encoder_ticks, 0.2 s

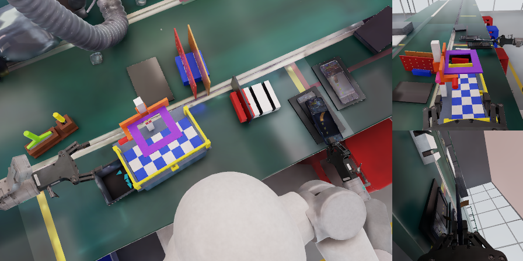R joints -68 7 39 -95 -58 -47 -44, 130 -472 65, 100 -8 0, -2 -26 97, 7. L joints -57 88 63 -99 -74 -1 -74, 345 221 285, 11 -96 -26, -99 -11 1, 67. Camera 90 43 1037, 26 -12 -96, -42 -91 0
1273,2125,2490,972,1388,1512,1548,7,1395,3044,2767,920,1206,2040,1210,67

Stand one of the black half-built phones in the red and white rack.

1236,2139,2459,899,1554,1496,1661,0,1395,3044,2767,920,1206,2040,1210,68
